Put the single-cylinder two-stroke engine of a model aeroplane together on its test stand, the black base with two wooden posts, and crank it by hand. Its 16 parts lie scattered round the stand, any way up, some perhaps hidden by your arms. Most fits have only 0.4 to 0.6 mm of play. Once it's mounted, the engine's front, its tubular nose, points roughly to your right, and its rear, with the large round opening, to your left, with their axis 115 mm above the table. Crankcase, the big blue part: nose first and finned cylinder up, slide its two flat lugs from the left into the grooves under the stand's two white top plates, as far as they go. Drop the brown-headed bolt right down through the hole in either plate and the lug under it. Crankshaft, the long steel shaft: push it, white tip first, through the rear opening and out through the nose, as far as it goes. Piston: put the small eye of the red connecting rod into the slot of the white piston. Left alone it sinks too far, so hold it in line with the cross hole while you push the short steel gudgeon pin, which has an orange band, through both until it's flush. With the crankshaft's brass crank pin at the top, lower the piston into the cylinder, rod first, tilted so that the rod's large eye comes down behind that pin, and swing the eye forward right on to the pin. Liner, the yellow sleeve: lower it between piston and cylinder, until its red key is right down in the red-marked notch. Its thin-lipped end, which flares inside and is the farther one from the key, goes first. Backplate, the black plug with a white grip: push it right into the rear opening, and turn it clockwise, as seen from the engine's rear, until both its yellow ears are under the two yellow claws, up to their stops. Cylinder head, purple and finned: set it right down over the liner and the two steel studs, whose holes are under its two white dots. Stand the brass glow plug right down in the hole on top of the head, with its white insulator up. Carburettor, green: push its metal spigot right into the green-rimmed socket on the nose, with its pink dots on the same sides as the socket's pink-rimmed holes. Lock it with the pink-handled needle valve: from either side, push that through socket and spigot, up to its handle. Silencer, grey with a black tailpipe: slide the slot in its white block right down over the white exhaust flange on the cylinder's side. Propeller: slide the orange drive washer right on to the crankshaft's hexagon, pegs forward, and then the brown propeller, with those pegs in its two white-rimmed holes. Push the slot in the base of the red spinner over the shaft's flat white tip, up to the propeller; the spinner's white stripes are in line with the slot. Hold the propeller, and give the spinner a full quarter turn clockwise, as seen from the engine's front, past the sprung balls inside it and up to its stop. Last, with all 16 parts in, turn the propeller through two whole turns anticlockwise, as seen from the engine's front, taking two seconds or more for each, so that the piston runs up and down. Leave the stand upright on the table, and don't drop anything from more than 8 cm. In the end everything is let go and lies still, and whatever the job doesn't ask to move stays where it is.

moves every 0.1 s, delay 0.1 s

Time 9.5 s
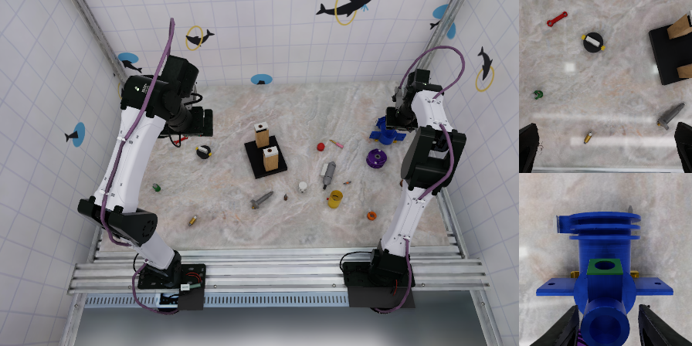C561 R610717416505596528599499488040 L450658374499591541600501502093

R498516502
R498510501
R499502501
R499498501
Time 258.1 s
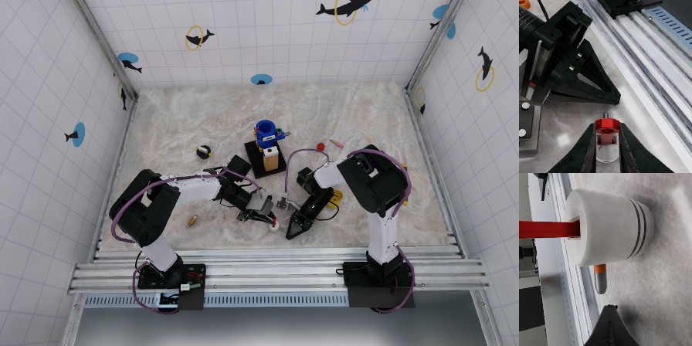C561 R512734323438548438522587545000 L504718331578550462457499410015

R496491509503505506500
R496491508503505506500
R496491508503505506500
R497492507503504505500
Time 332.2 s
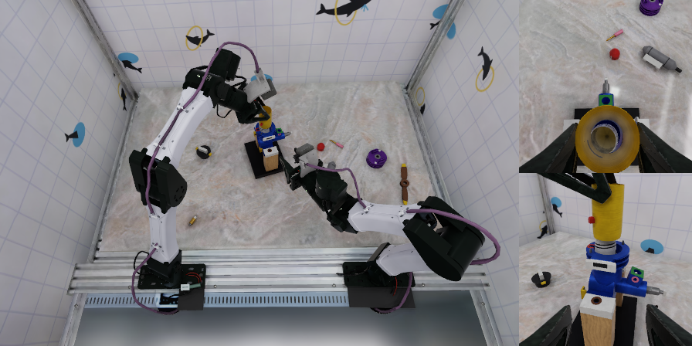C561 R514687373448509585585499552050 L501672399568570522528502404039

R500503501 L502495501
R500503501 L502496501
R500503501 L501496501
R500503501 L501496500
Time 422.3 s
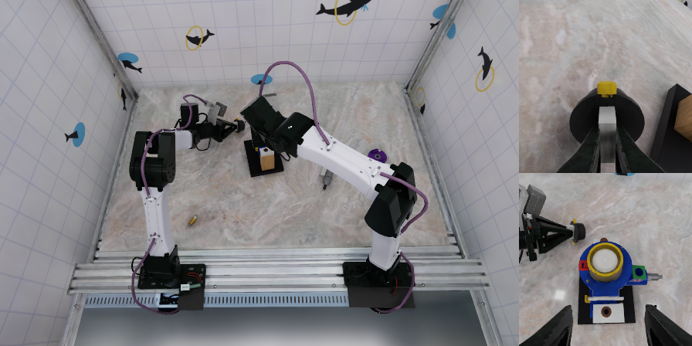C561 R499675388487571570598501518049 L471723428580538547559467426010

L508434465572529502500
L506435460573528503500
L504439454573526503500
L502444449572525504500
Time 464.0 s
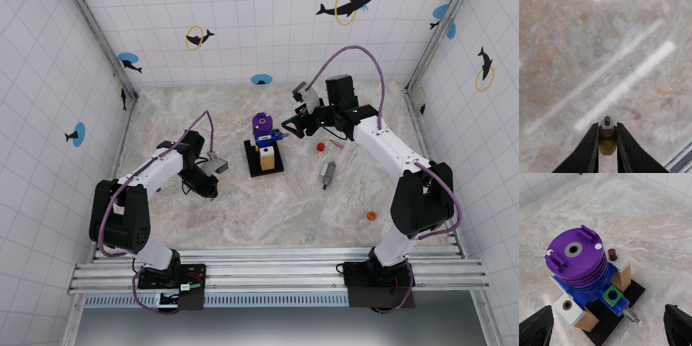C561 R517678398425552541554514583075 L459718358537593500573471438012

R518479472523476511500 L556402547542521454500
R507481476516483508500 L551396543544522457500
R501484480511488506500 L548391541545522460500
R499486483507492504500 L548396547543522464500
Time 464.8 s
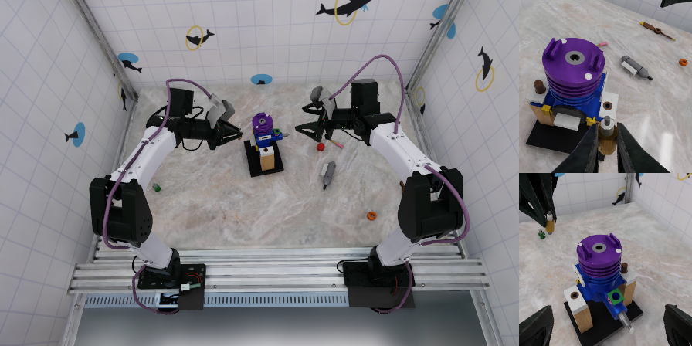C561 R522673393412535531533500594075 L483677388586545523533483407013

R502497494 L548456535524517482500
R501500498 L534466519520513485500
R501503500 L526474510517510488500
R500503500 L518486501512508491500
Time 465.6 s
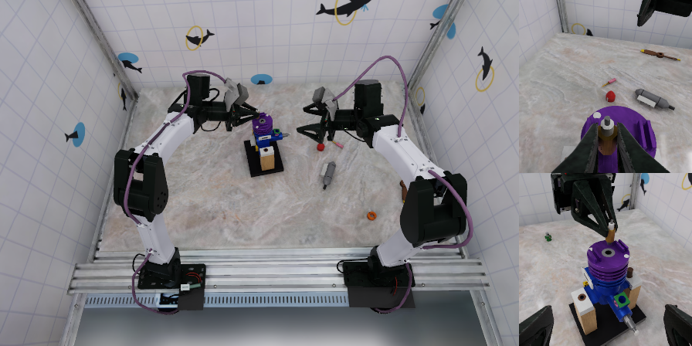C561 R523671391410532530531498595075 L494675402593531518521496402013

R500502501 L512487494506506494500
R500502501 L512487494506506494500
R500502501 L512487494506506494500
L511489495506506495500
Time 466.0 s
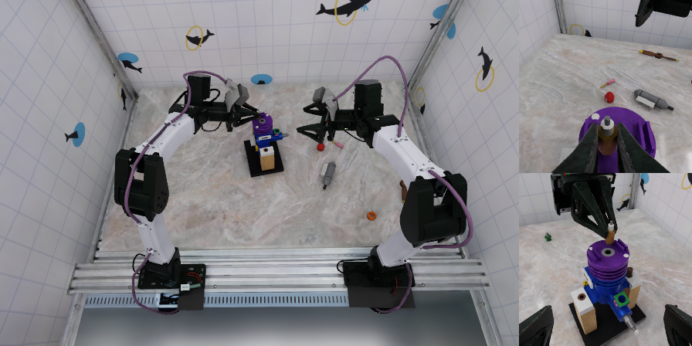C561 R523671391410532530531498595075 L495675401594530517519496402013

L507491497505504496500
L503493500505502497500
L501496502503500498500
L500498502
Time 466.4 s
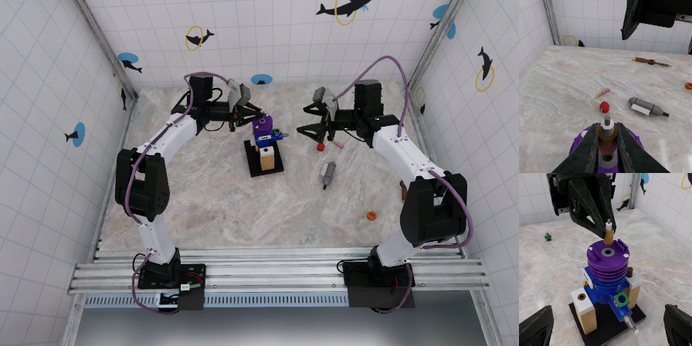C561 R523671391410532530531498595075 L498673400596525514514499401013

L499498502
hold
hold
hold
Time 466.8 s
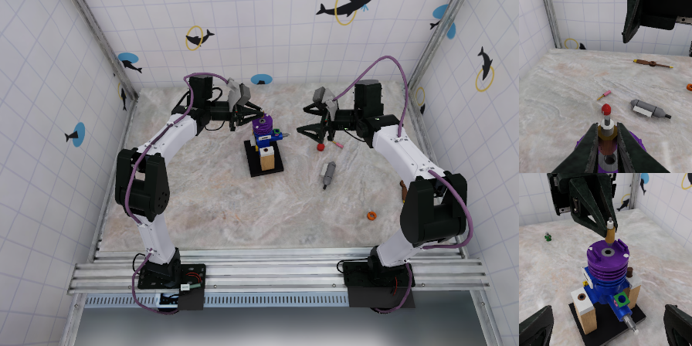C561 R523671391410532530531498595075 L498673400596524514515500401013

L500503500
L500506499
L500506499
L500504500
L500502501
hold
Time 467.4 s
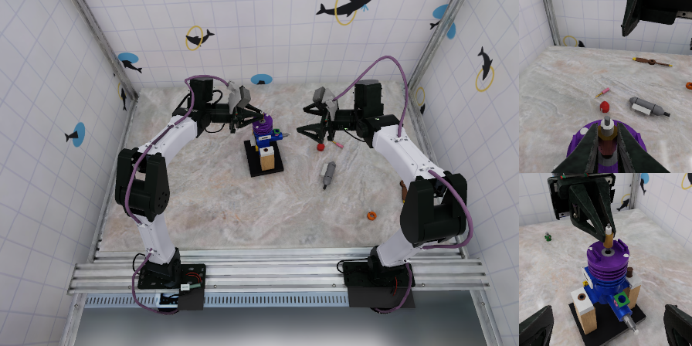C561 R523671391410532530531498595075 L498675400596525514515499401013

L501502500
L501502501
L501502501
L501502501
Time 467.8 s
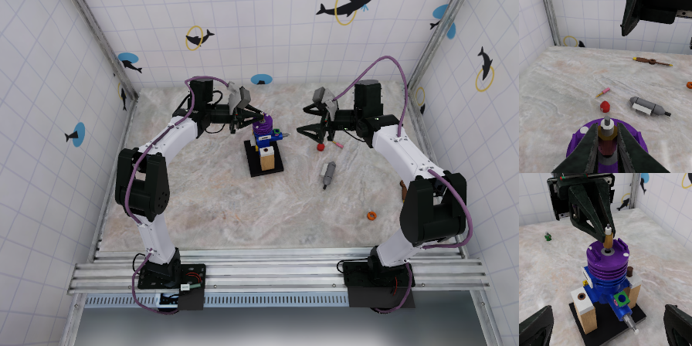C561 R523671391410532530531499595075 L498675400596524514515500401013

L501503501
L500504501
L500505501
L501505501
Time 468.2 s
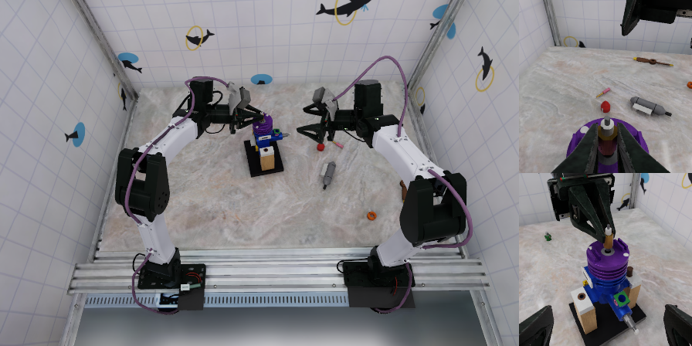C561 R523671391410532530531499595075 L498676400596524514515500401013

L501505501
L501506501
L501507501
L501507501
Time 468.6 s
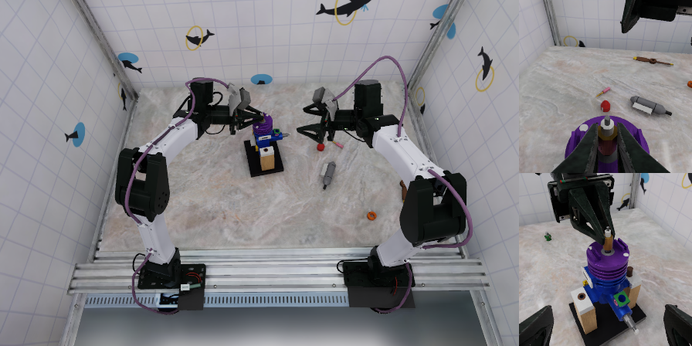C561 R523671391410532530531499595075 L498676400596524514515500401013

L500508501
L500508502
L500508502
L500509502
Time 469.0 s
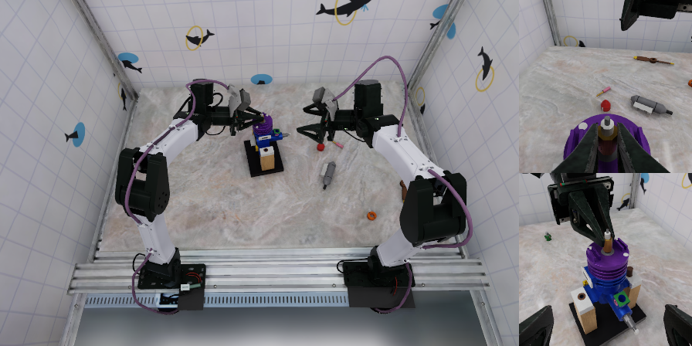C561 R523671391410532530531499595075 L498677399596524514515501401013

L500510501
L500509501
L500507502
L500507502
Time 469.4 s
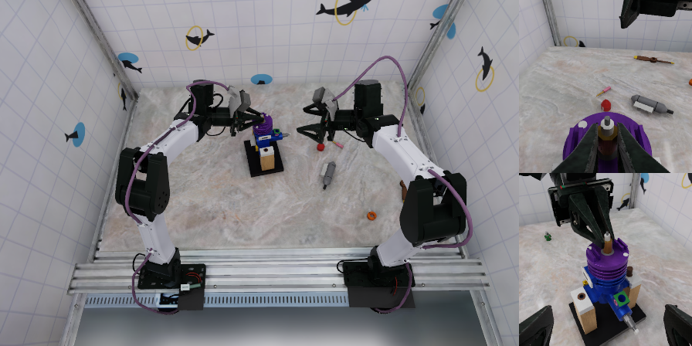C561 R523671391410533530531499595075 L498678399596523514514501401013

L500507501
L500507501
L500507501
L500507501
L500507501
L500507501
L500507501
L500500500500500500500
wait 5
L500500500500500500514
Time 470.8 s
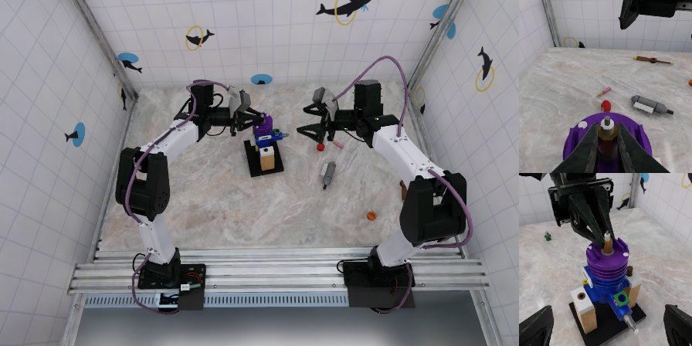C561 R523671391410533530531499595075 L498678399596523514514502401013

L500500500500500500510
L500499500500500500506
L500496500
L500496500
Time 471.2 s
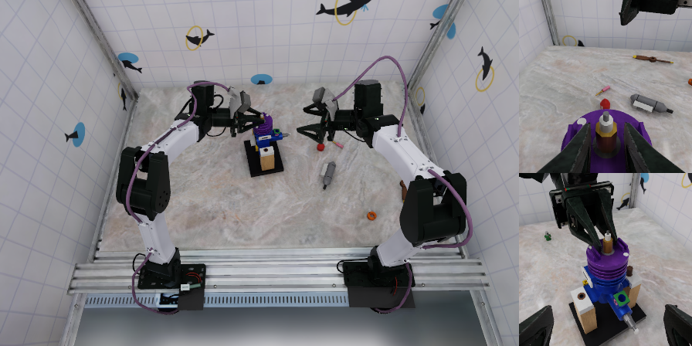C561 R523671391410533530531499595075 L498679400596523514514501401022

L500496500
L500496500
L500496500
L500496500
L500496500
L500496500
L500496500
L500496500
L500496500
L500496500
L500496500
L500496500
L500496500
L500496500
L500496500
L500496500
L500496500
L500496500
L500496500
L500496500
L500496500
L500496500
L500496500
L500497500
L500497500
L500497500
L485498496500500501500
L471499493498500502500
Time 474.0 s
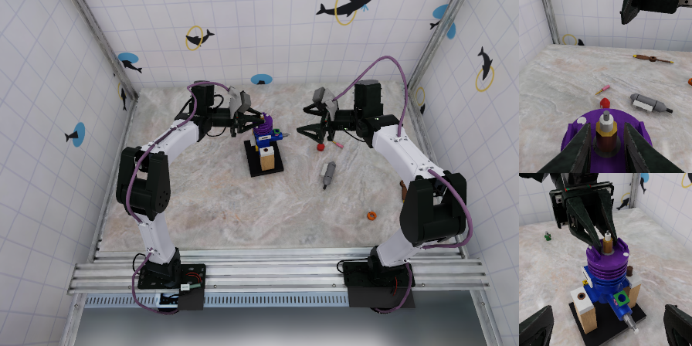C561 R523671391410533530531499595075 L498679400596524514514500401022

L458501493498497505500
L449504494499493508500
L442517488499489514500
L439531482498484521500
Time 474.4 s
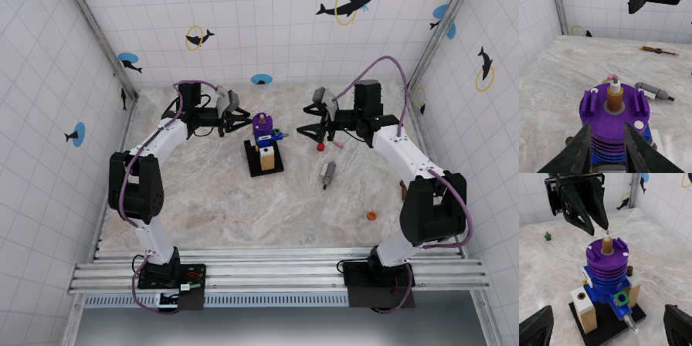C561 R523671391410533530531499595075 L486677400594529520520502402022

L431551479494482528500
L425565482491480532500
L421573487488482535500
L419577487486484537500
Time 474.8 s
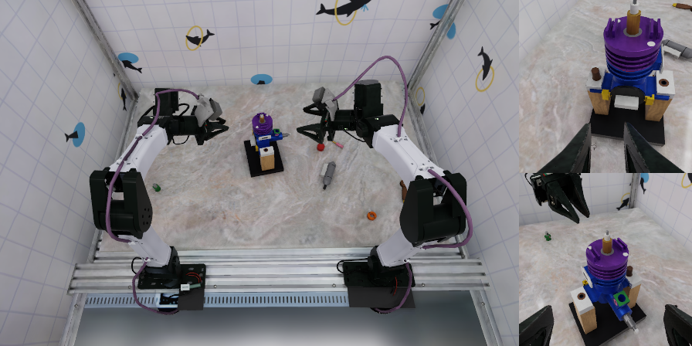C561 R523671391410533530531499595075 L467685397579549537538509408022

L418572481483488537500
L418570473481491537500
L417567463477494536500
L418564455474496536500
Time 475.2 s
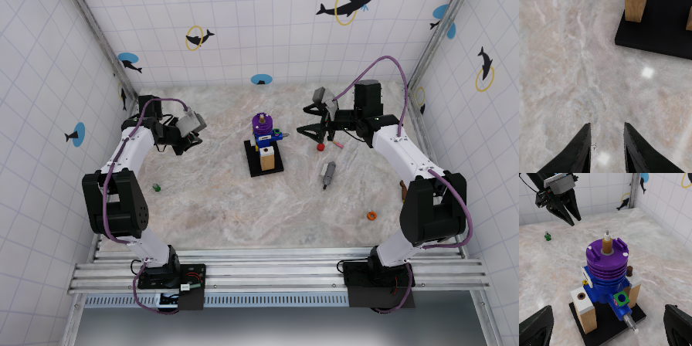C561 R523671391410533530531499595075 L443699395550576542548517414022

L421559447470500534500
L423554441468502532500
L431544439468504527500
L438535440469505523500
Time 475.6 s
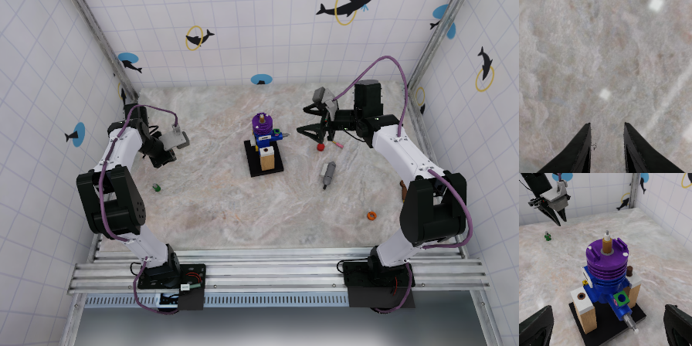C561 R523671391410533530531499595075 L419711385519594528547516413022

L453526450474505516500
L466522458477504511500
L480518469482504506500
L490516476486503503500
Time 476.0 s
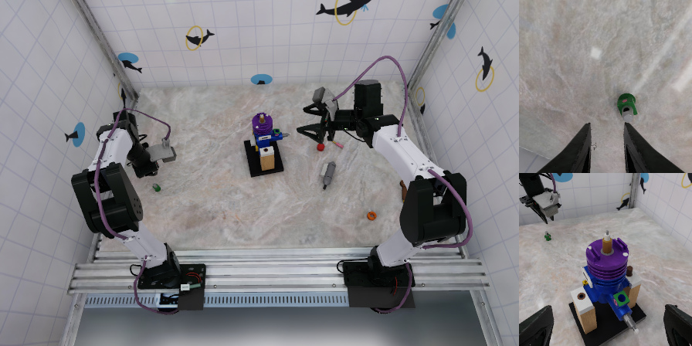C561 R523671391410533530531499595075 L405716375502599512544510411022

L496515480488502500500
L498515482489501499500
L499515483489501498500
L499515483489501498500
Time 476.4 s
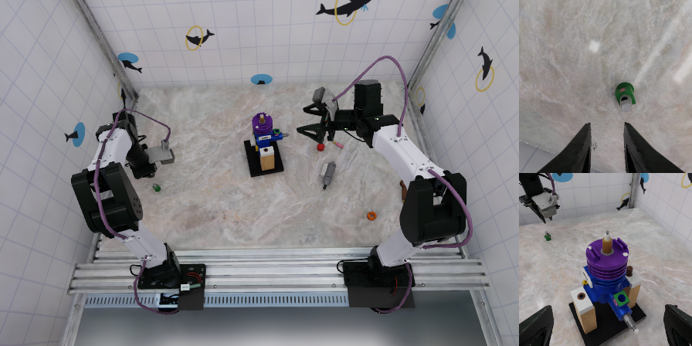C561 R523671391410533530531499595075 L403716374499600509542509410022

L499513485491501498500
L499507489494500499500
L500503493497500499500
L501503496
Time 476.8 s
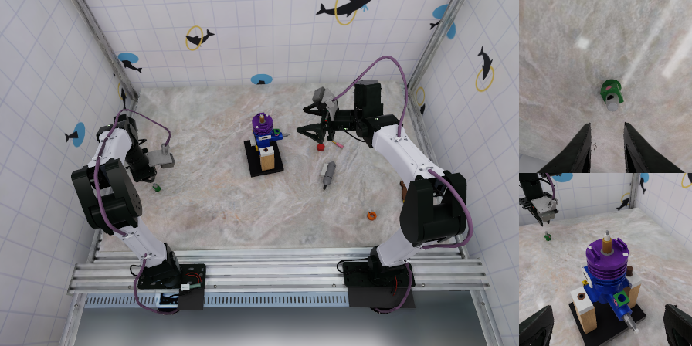C561 R523671391410533530531499595075 L403719371501600502542502409022

L501502497
L501502498
L501502498
L501502499
L501502499
L501502499
L500502499
L500502499
L500502499
hold
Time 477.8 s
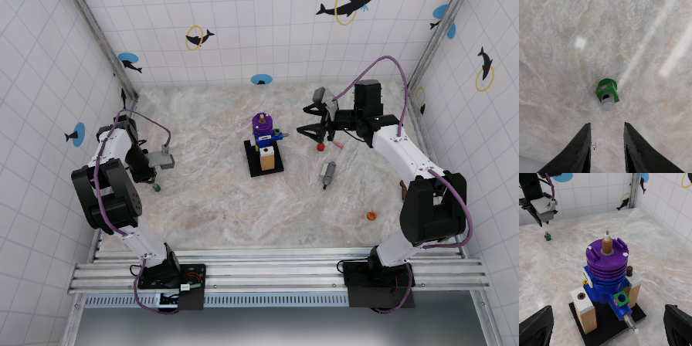C561 R523671391410533530531499595075 L403719370501600501542500409022

hold
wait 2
L499508502
L499514502
L498519504502500500500
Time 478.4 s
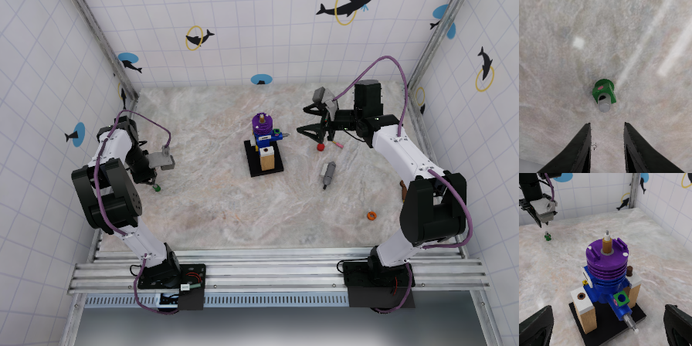C561 R523671391410533530531499595075 L403721369501600499542498409022

L497516508504500501500
L496512511506500502500
L496507513506501502500
L497507511505501501500
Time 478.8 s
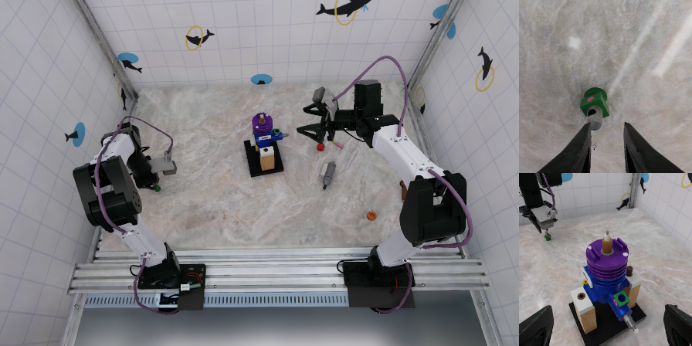C561 R523671391410533530531499595075 L403726367502600498542497409022

L497507509504501501500
L498508506503501501500
L499509505
L499506506503501501500
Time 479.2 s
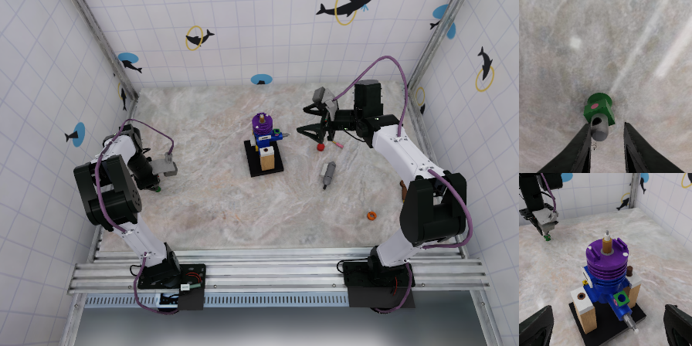C561 R523671391410533530531499595075 L403728368502600498542497409022

L498503507503501501500
L498500509503501501500
L498499508504501501500
L498499509504501501500
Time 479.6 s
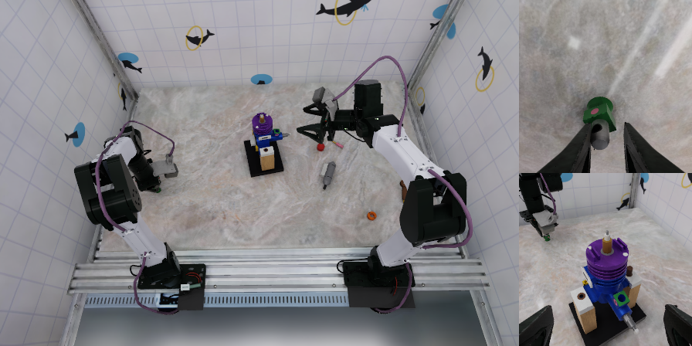C561 R523671391410533530531499595075 L403730367502600497542497409022

L498499509504501501500
L498499507503501501500
L499499505
L500499503
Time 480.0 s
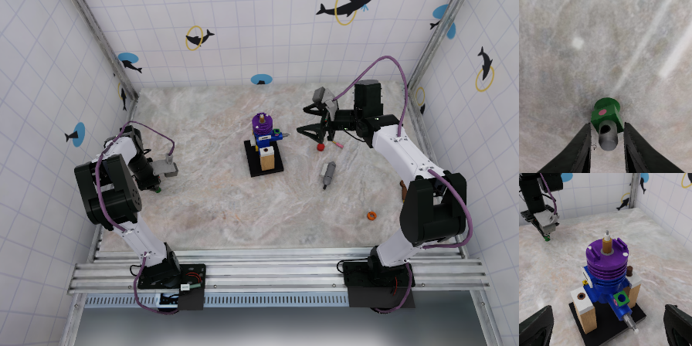C561 R523671391410533530531499595075 L403730369501600500542499409022

L500499502
hold
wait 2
L500499501500500500494
L500499501500500500494
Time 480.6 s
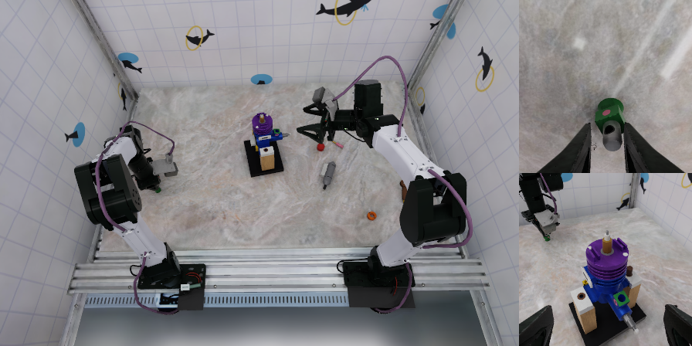C561 R523671391410533530531499595075 L403730369501600500541500409021

L500499501500500500489
L500499501500500500491
L500499501500500500493
L500499501500500500494
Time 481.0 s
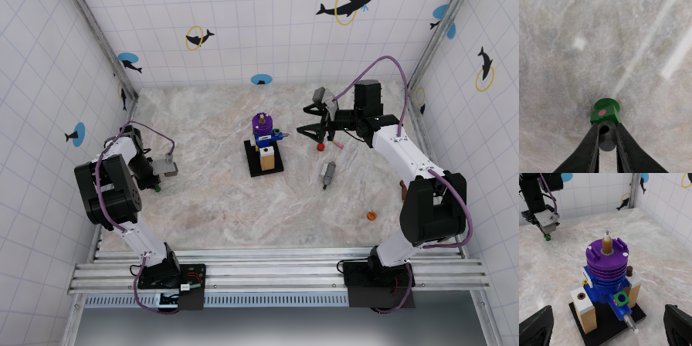C561 R523671391410533530531499595075 L403730369501600500541500409012

L500499501500500500495
L500499501500500500495
L500499501500500500504
hold
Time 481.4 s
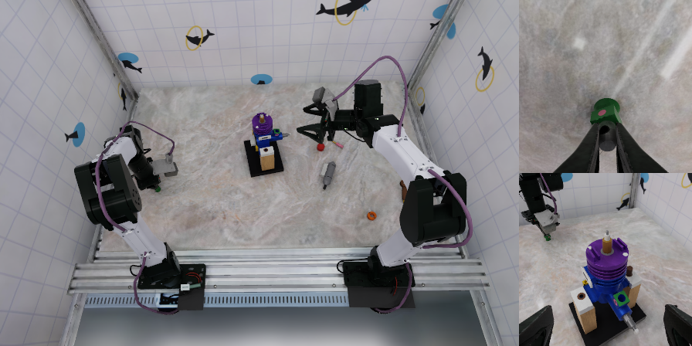C561 R523671391410533530531499595075 L403730369501600501541500409011

hold
hold
hold
hold
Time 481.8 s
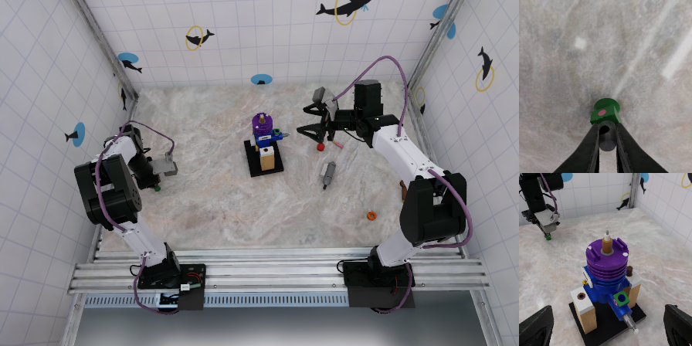C561 R523671391410533530531499595075 L402730370501600501541501409012

hold
L500482499
L500465499
L501467498
L502478494
L504488488
